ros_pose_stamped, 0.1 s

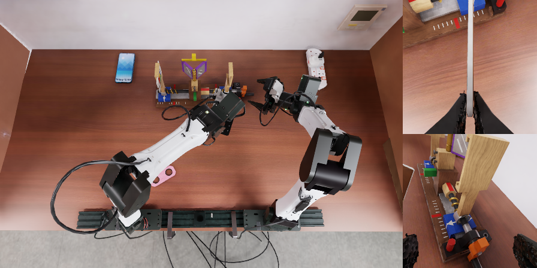R 455 -196 151, 48 82 -31, 87 -41 27, 79. L 339 -52 154, 43 -13 -90, -30 -95 -1, 4. Camera 38 5 903, 31 0 -95, 0 -100 0
right_pose: {position: {x: 0.4548, y: -0.1964, z: 0.1509}, orientation: {x: -0.638, y: -0.500, z: -0.545, w: 0.215}}
right_gripper: {position: 0.0787}
left_pose: {position: {x: 0.3385, y: -0.0520, z: 0.1543}, orientation: {x: 0.962, y: -0.148, z: 0.226, w: 0.032}}
left_gripper: {position: 0.0037}

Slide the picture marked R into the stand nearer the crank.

right_pose: {position: {x: 0.4579, y: -0.1976, z: 0.1405}, orientation: {x: -0.650, y: -0.494, z: -0.536, w: 0.215}}
right_gripper: {position: 0.0778}
left_pose: {position: {x: 0.3605, y: -0.0752, z: 0.1622}, orientation: {x: 0.947, y: -0.049, z: 0.317, w: 0.001}}
left_gripper: {position: 0.0000}
